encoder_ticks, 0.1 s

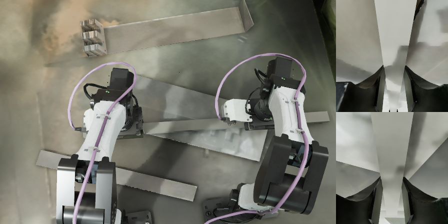R joints -22 91 53 -53 0 -107, 226 -299 27, -3 2 -100, 100 -9 -3, 29. L joints -13 95 57 -52 1 -98, 260 69 26, -1 -1 -100, 100 -9 -1, 29. Camera 18 25 1027, 27 -4 -96, -15 -99 0
1799,3086,2647,1444,2046,830,29,1895,3134,2693,1459,2058,928,29

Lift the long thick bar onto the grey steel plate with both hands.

1887,2989,2675,1376,2068,958,0,1978,3099,2793,1372,2075,1058,0
